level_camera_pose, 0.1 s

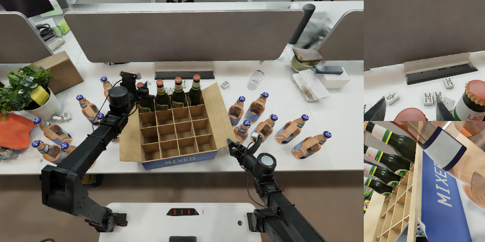R 198 742 313, -49 24 84, 56 82 9, 4. L -177 622 529, 23 24 94, 97 -1 -23, 47. Camera 896, 0 87 48, 100 0 0
R550686328451524584556582509004 L456655382523524594597499477047

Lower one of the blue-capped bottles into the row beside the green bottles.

R550686328451524584557582509000 L456664380522535591597500476049
